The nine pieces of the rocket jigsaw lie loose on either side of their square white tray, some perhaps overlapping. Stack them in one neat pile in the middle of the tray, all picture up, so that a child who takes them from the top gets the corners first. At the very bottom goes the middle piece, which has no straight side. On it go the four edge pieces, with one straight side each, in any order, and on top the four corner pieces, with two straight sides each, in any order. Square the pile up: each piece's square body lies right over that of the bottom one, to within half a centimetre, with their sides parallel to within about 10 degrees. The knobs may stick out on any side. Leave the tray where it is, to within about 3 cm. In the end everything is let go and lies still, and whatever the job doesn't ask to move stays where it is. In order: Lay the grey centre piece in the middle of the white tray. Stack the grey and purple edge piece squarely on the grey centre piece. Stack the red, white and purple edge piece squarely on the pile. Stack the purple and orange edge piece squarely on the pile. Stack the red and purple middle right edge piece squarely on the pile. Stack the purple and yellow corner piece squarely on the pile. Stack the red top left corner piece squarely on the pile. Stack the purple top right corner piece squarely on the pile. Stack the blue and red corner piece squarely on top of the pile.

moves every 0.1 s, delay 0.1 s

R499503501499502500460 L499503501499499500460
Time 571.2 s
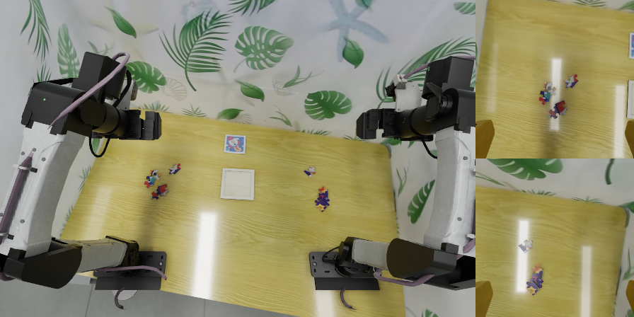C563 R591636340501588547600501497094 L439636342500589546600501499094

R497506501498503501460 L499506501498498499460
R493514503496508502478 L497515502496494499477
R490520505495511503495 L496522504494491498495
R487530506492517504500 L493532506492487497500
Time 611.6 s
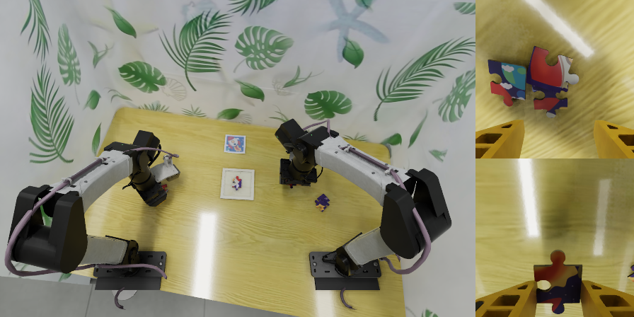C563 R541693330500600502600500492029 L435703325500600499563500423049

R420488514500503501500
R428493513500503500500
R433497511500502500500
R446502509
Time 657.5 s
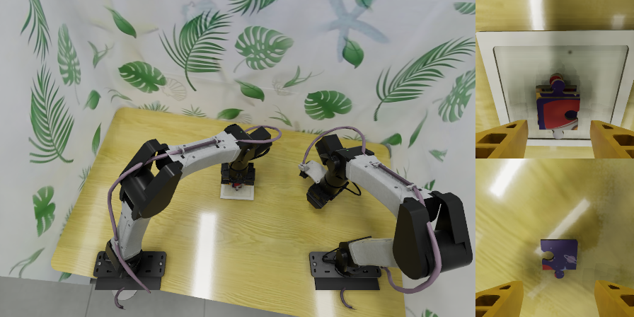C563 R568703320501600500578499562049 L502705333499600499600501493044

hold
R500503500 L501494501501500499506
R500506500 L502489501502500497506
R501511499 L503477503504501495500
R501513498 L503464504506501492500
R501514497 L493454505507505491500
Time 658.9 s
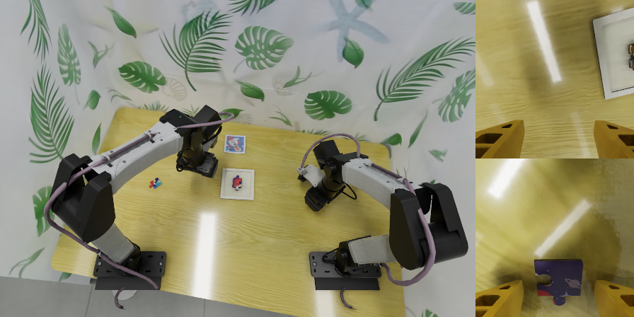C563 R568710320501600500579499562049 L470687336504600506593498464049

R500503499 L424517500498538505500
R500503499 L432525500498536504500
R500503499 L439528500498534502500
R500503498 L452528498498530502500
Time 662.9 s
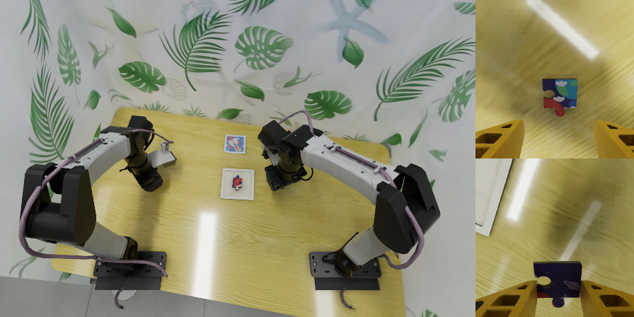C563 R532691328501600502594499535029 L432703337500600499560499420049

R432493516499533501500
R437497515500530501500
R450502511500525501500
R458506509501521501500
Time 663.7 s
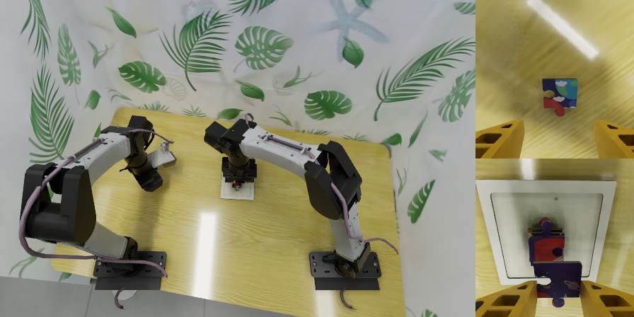C563 R505698333505600497600495495029 L432703337500600499560499420049

R491505502502502502500
R495509499
R497510497
R497509497
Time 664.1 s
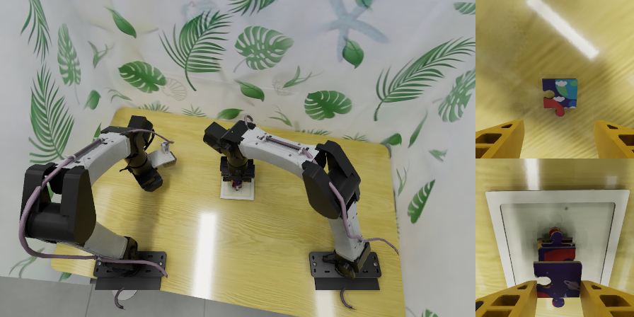C563 R503700335503600499600497493029 L432703337500600499560499420049

R497506497
R497505497
R497503497
R496502498
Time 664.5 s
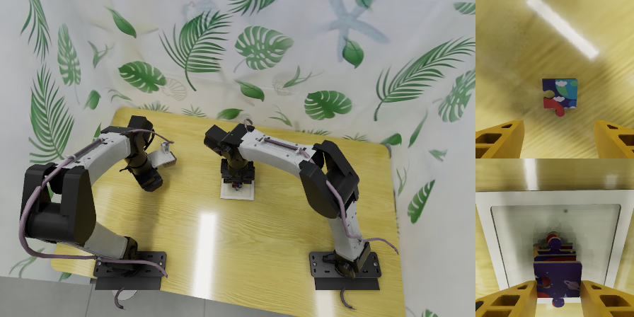C563 R503703334503600498600497493029 L432703337500600499560499420049

R496500498
R496500498
R496499498
R496499498
R497499498
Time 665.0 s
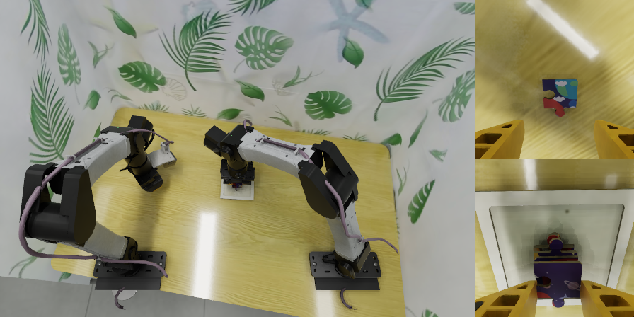C563 R503704334503600498600496493029 L432703337500600499560499420049

R498498500
R499498501
R499498501
R499498501
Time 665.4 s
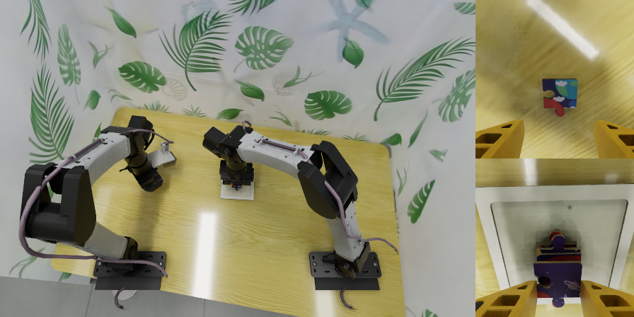C563 R502704334504600498600496492029 L432703337500600499560499420049

R499498501
R499498501
R499498501
R499499501
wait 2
R499498501500500501516
R499499501500500501516
R499499501500500501509
hold
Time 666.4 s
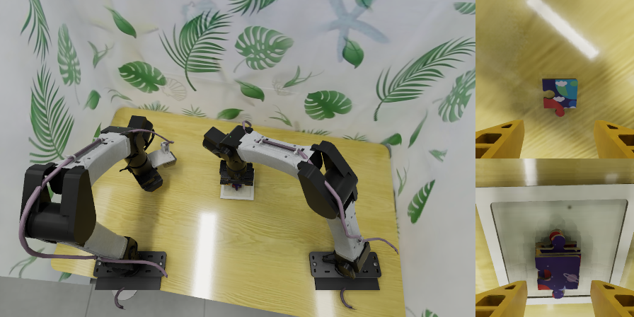C563 R502704334504600498600496492044 L432703337500600499560499420049

hold
hold
R499494501501500502517 L501503499
R498490502502500503517 L501507498
R498477503504500505507 L501512497
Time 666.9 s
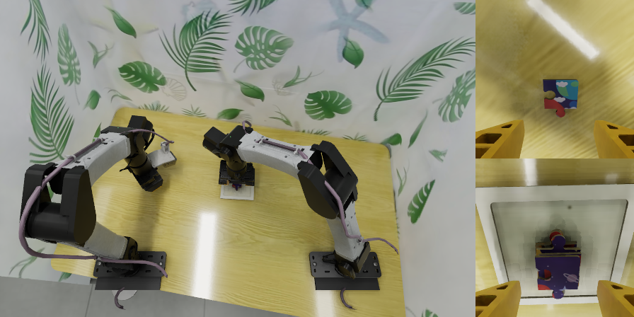C563 R502704334503600498600496492056 L432703337501600501560500420049

R498464504506500507500 L500517493
R508450504507500509500 L499519491497499501500
R518441503508500510500 L499518491497499501500
R537447498505500506500 L500514492497500501500
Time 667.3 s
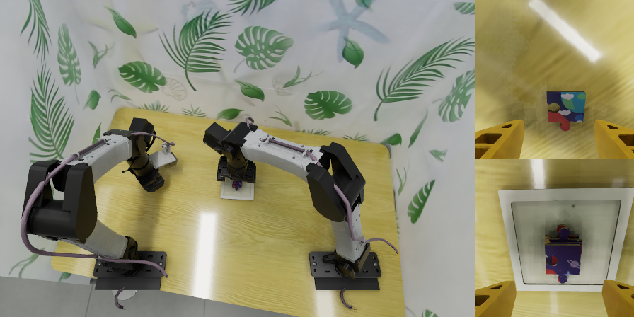C563 R502695335497600503600503492060 L432707338501600502560501420049

R555462493502500501500 L500512492
R569478489499499497500 L500510493
R575486488497497495500 L500509493
R579488487497497495500 L500507492
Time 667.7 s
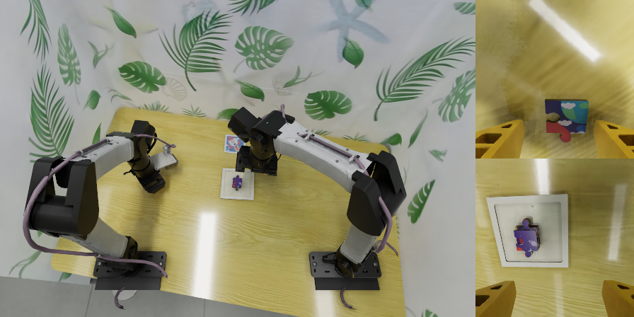C563 R518683335495600506599506489060 L432709338501600501560501420049

R578490487497496496500 L500506492
R575493486497495496500 L500505493
R571496487496494497500 L500504493
R561499487496493497500 L500504493
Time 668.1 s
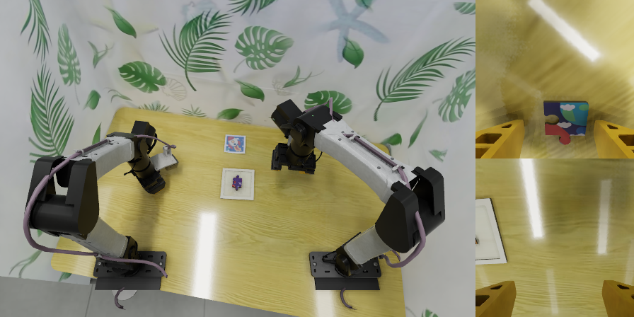C563 R544679333499600503599501486060 L432710338501600501560500420049

R552501487496493498500 L499503494
R537502488496493499500 L499502497
R527503488497494499500
R515503489497494499500 L499501498
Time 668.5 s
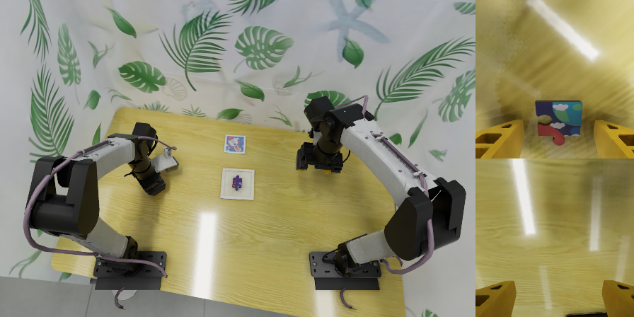C563 R560679333501600500599499488060 L432710336500600499560499420049

R508502489498496500500
R505502490498497500500 L499501498
R505502490
R505502490
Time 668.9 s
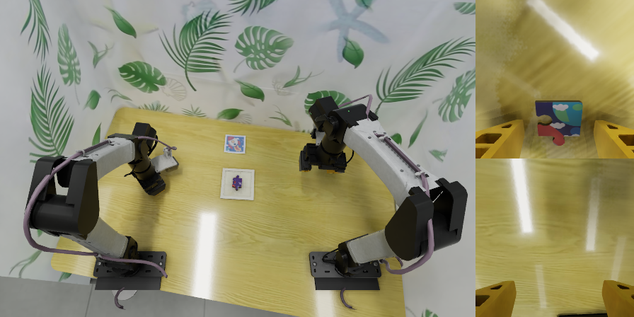C563 R561679333502600500600498492060 L432710336500600499560499420049

R505502490
R503500492
R501500496
R500500498
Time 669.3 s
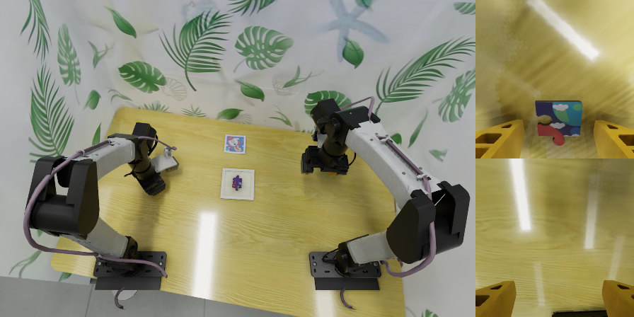C563 R562679331502600499600498493060 L432710336500600500560499420049

hold
hold
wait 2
L499501499500499500474
L499501499500499500474
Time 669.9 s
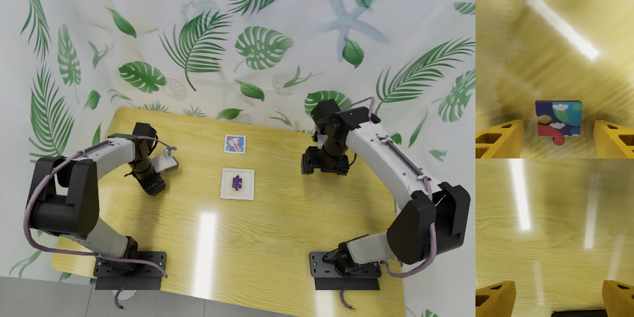C563 R563679330502600498600498493060 L432710337500600500560500420043

L500501498499500500487
L500501498499500500495
L499501498499500500495
L499501498499500500495
L500495501502500499505
L500489504505500499500
L502475506509499498500
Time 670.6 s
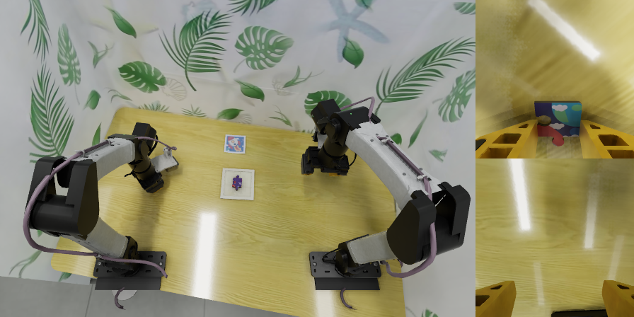C563 R563679330502600498600498493060 L432710336500600500560500420029

L504460511513499498500
L515450510511495497500
L525448507508492497500
L540454510506485496500
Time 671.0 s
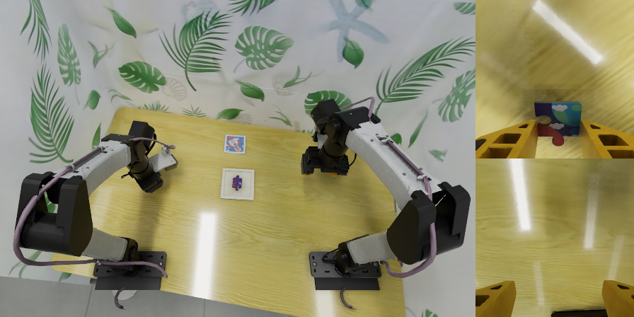C563 R563679330502600498600498493060 L434702335501600504561503421029

L550460511506480495500
L562469509503473494500
L569476506501468495500
L576482504498464496500
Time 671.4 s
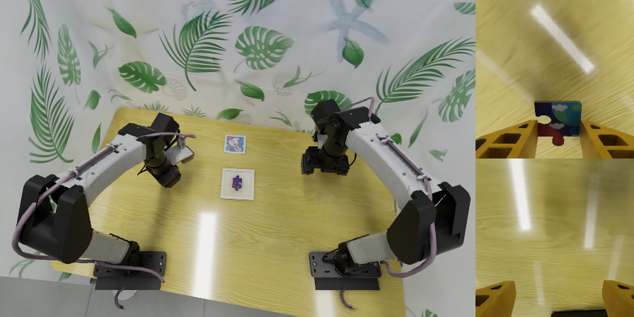C563 R563679330502600498600498493060 L451693334503600506571502429029

L578484503497461497500
L578486504498460498500
L576489504499460498500
L570494503499463499500
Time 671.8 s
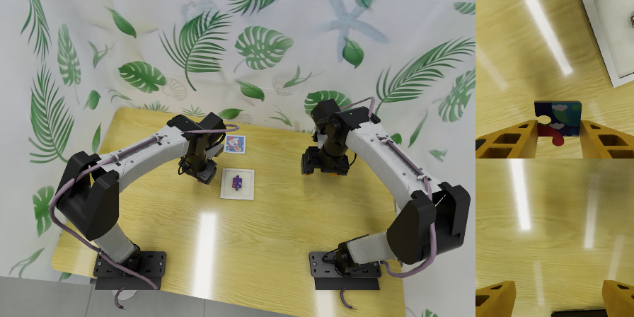C563 R563679330502600498600498493060 L477691333501600502589500454029

L564498503500466499500
L551503504500471499500
L542506504500476499500
L526504505501483499500
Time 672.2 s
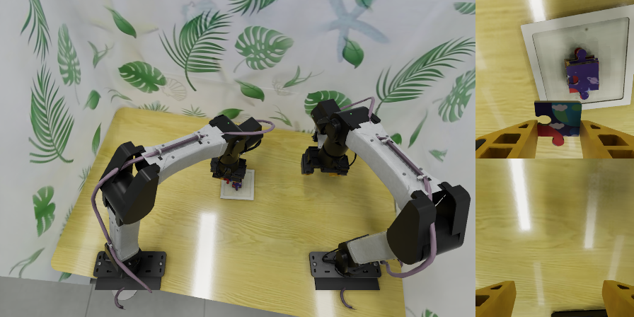C563 R563679330502600498600498493060 L496694332498600500598502481029

L517502505501489499500
L511502506502493498500
L510504506502496497500
L509506506502498497500
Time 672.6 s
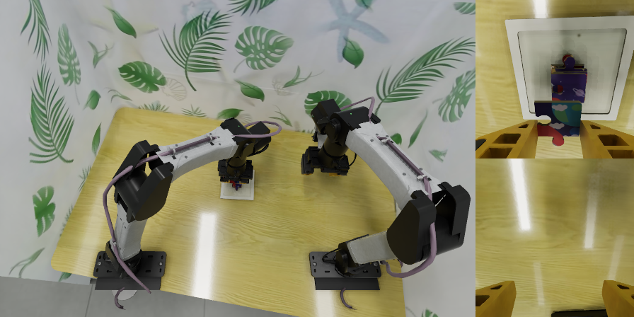C563 R563679330502600498600498493060 L500697332497600499600503492029

L504510502
L501512500
L501512500
L502509501
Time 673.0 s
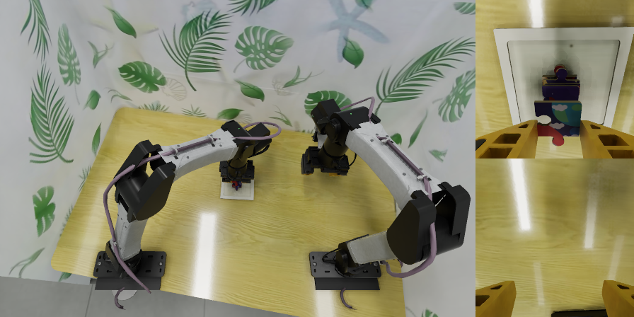C563 R563679330502600498600498493060 L501700333499600500600501493029

L502507501
L502505501
L502504501
L502503501
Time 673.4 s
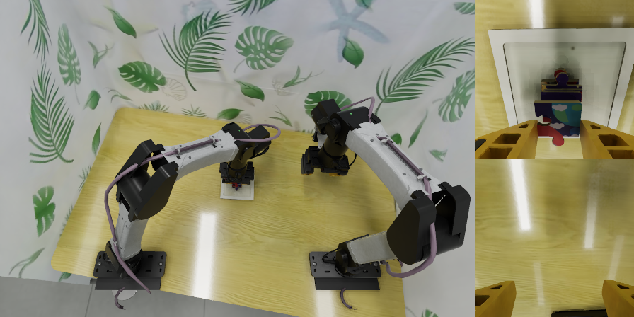C563 R563679330502600498600498493060 L501702333499600500600501493029

L502503501
L502502501
L502502501
L502501501
L502501501
L502500501
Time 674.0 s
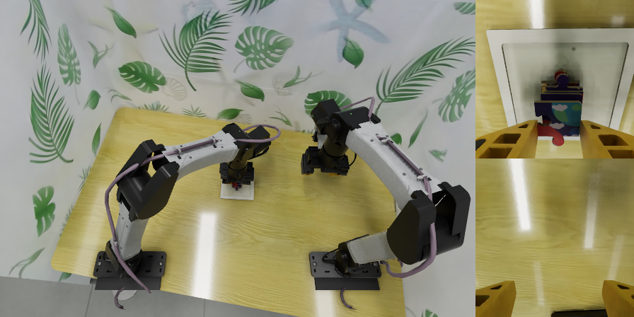C563 R563679330502600498600498493060 L501703333499600500600501493029

L502499501
L502498501
L502498502
L502498501
L502498501
L502498501
L503499501
L503500501
L503500501
L503500501
L502499501
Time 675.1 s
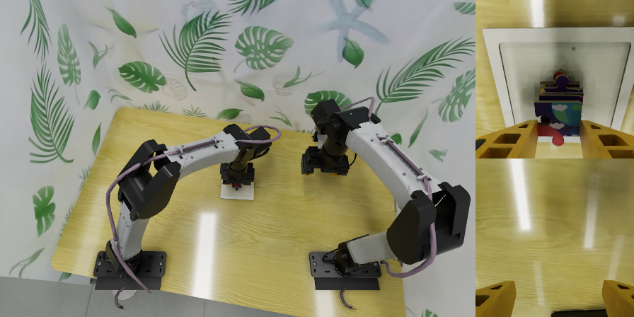C563 R563679330502600498600498493060 L502704333498600500600501493029

L502499501
L502499501
L502499501
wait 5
L500500500500500500516
L500500500500500500516
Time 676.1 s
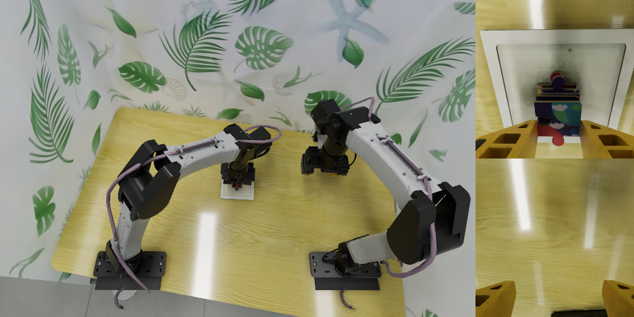C563 R563679330502600498600498493060 L502704333499600500600501493032

L500500500500500500509
hold
hold
hold
L501495501500500499516
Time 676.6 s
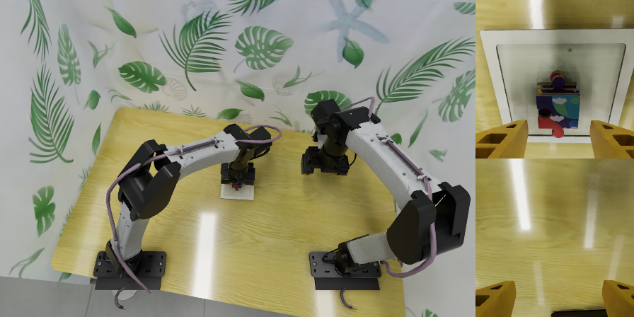C563 R563679330502600498600498493060 L502704333499600500600501493044

L501491501501500498516
L501478502503500496508
L499466502505500494500
L486449503506500492500
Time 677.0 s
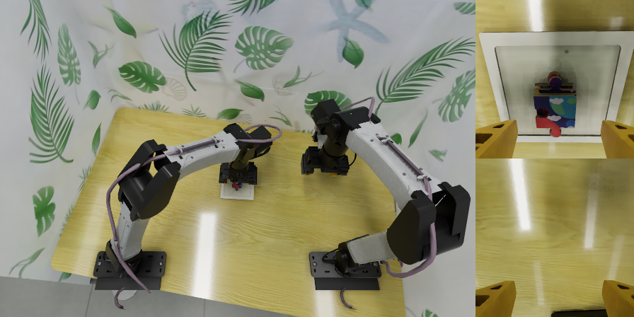C563 R563679330502600498600498493060 L503703333500600501600500493059

L474434503508500491500
L452439499505500494500
L432454497502501500500
L421474495498501505500
